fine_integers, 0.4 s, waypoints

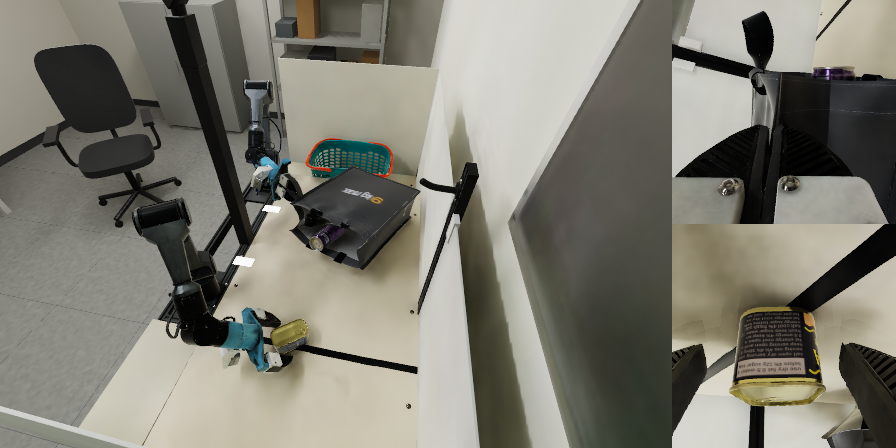R 281 -402 34, 52 38 -77, -58 81 1, 92. L 221 7 195, 79 -58 -17, -30 -14 -94, 1. Camera 500 -743 839, -14 70 -70, 98 20 0
28104,-40227,3437,-7473,23481,2912,9167,22132,684,19450,-12309,17430,-17024,99

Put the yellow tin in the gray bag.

28187,-39938,2856,-7502,23557,2874,1821,22134,685,19456,-12309,17408,-17040,0
